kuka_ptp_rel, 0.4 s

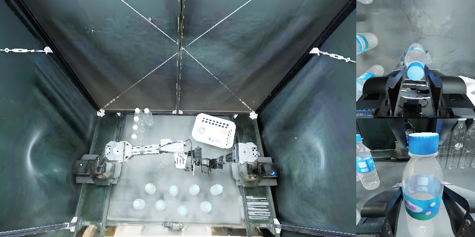R joints -6 21 52 -1 -73 0, 34 -2 114, 7 100 -1, 100 -7 0, 49. L joints 5 28 -32 -1 95 3, 34 -10 189, -1 1 -100, 100 1 -1, 28. Camera -230 13 1252, 45 -1 -90, 1 -100 2

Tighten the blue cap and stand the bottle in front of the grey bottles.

R: PTP_REL {A1 -0.16, A2 0.19, A3 0.00, A4 0.07, A5 -0.14, A6 0.02}
R: GRIP(28.8)
L: PTP_REL {A1 -0.27, A2 -0.24, A3 0.66, A4 0.12, A5 -0.44, A6 28.24}
L: GRIP(15.8)
